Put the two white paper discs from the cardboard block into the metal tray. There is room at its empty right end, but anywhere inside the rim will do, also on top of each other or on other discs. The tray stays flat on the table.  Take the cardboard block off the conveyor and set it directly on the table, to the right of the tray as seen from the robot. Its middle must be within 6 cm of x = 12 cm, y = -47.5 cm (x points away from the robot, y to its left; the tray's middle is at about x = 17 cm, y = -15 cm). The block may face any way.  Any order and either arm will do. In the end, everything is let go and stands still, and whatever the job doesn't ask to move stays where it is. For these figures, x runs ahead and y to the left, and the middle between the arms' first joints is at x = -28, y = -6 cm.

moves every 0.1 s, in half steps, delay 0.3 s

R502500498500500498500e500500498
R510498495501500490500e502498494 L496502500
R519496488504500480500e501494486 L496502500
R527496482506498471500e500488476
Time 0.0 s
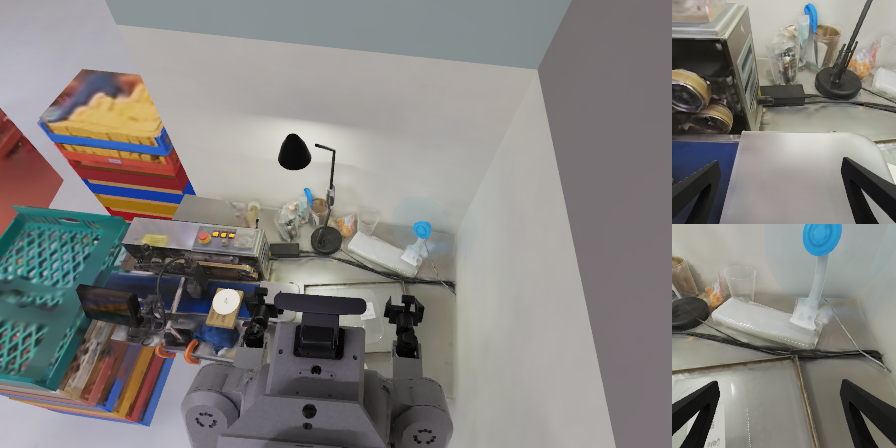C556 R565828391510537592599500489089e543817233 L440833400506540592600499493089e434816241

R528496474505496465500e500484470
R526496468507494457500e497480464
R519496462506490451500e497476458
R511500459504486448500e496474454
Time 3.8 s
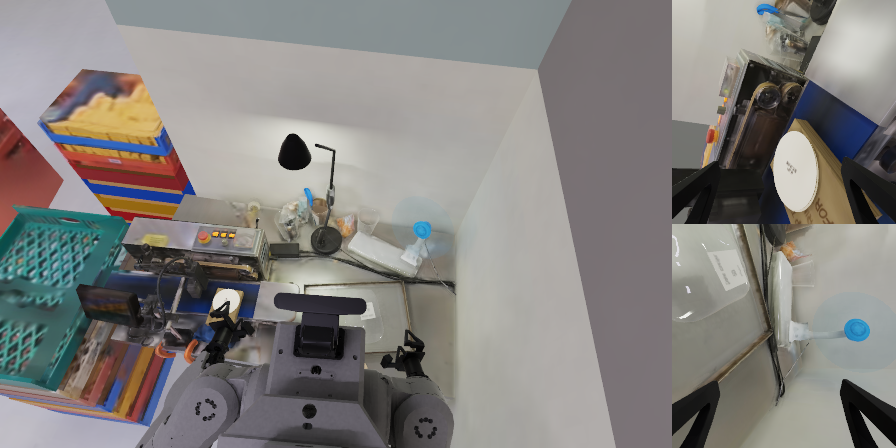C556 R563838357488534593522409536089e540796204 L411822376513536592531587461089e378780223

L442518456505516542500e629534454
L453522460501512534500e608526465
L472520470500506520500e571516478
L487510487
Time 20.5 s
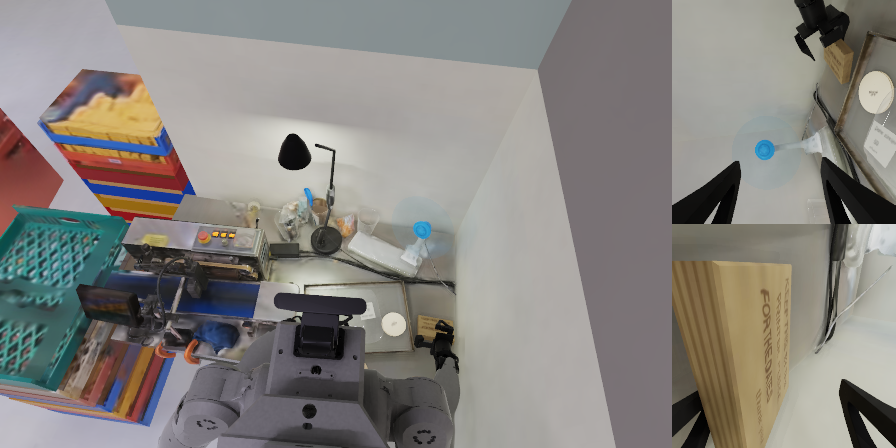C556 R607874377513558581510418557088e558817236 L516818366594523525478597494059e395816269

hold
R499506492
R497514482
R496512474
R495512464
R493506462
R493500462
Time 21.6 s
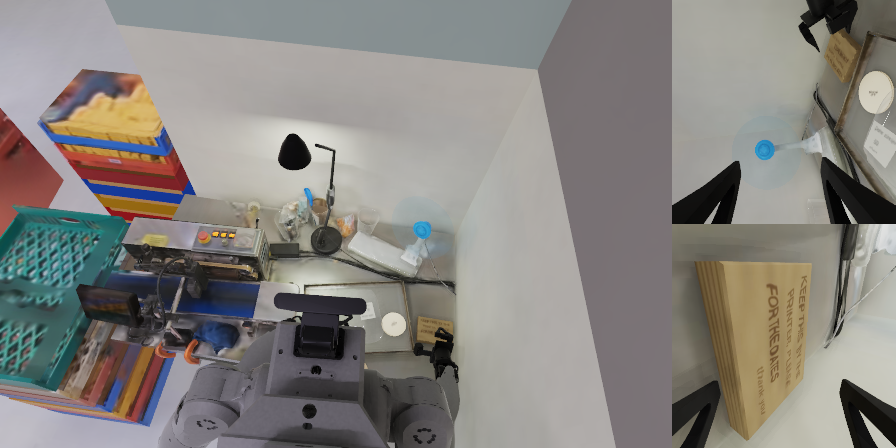C556 R606876369514558581510418557088e556814230 L516818366594523525478597494059e395816269

R474424476
R472418474
R470416474
R470420474
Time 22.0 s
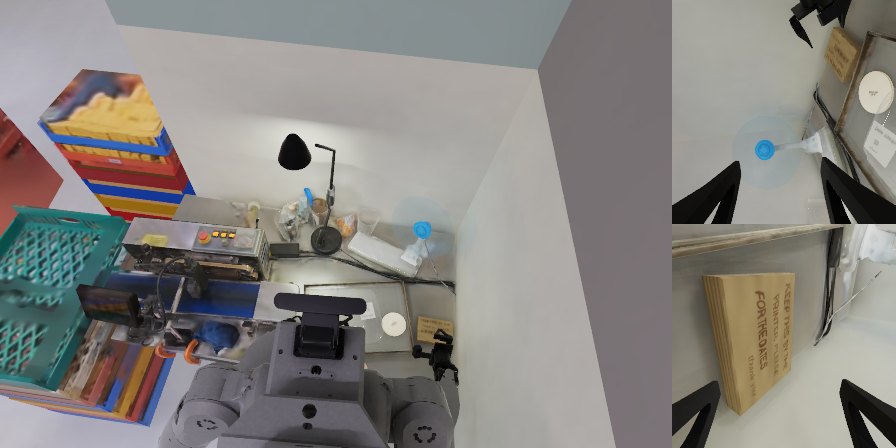C556 R602866366513558581509418557088e554811224 L516818366594523525478597494059e395816269

R476438478
R485454483e469490484
R493480491e474498496
R496496494
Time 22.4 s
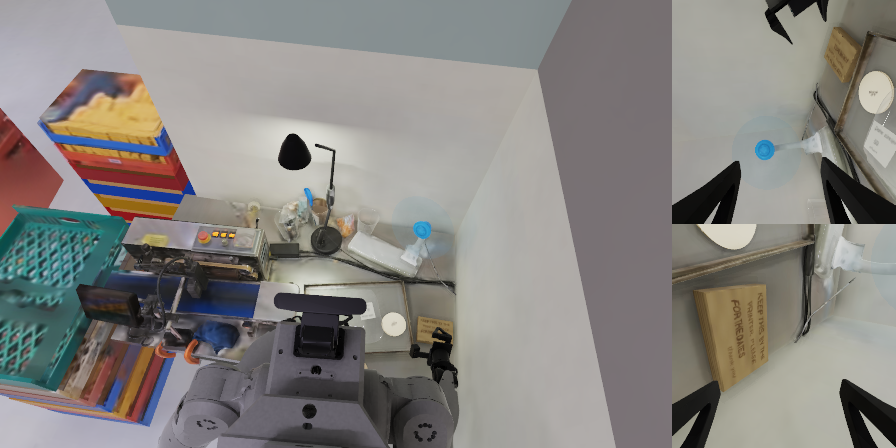C556 R597850362513557581509418557088e550807217 L516818366594523525478597494059e395816269

R498502498
hold
hold
hold
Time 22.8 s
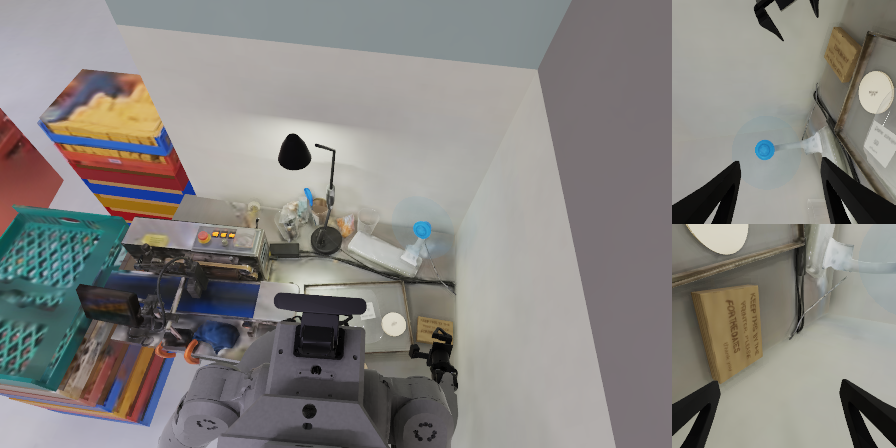C556 R596846360514557581510418556088e547806215 L516818366594523525478597494059e395816269

hold
hold
hold
hold
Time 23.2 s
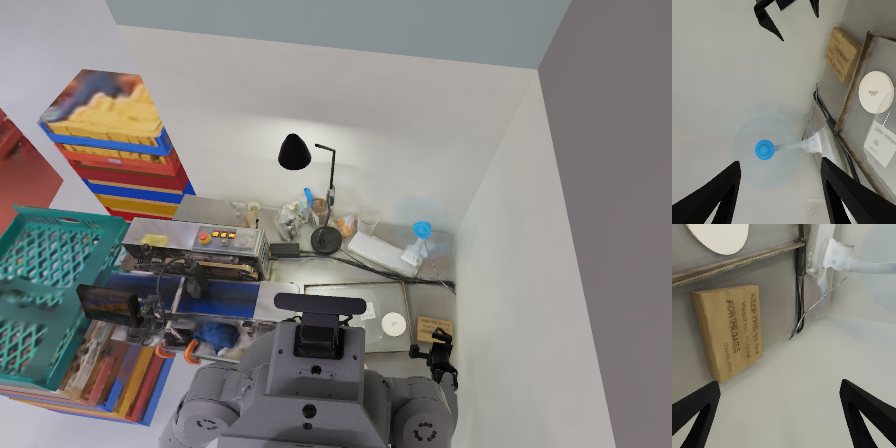C556 R595846360514557581510418556088e547806215 L516818366594523525478597494059e395816269

hold
hold
hold
hold
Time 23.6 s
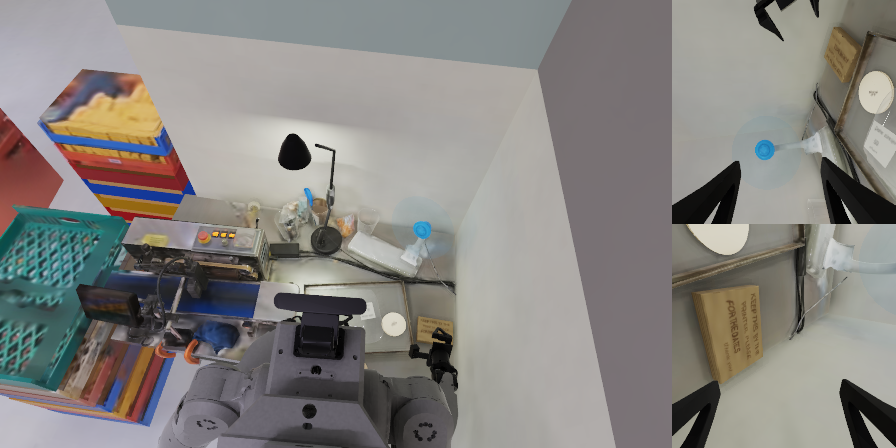C556 R595846360514557581510418556088e547806215 L516818366594523525478597494059e395816269

hold
hold
hold
hold
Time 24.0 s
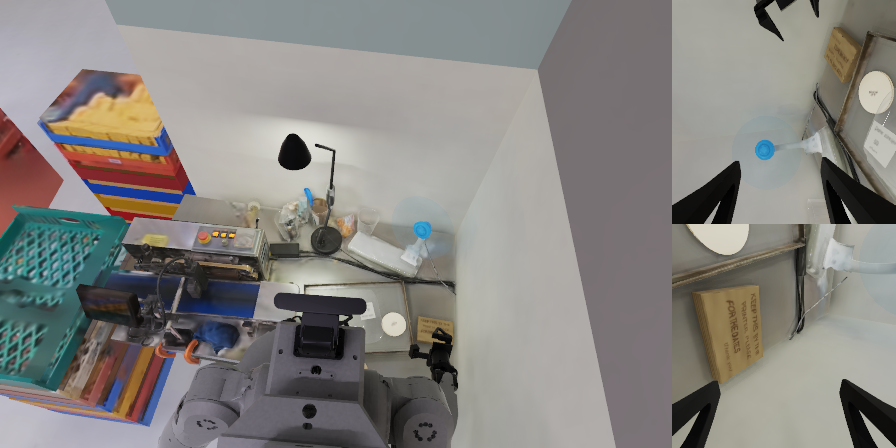C556 R595846360514557581510418556088e547806215 L516818366594523525478597494059e395816269

done
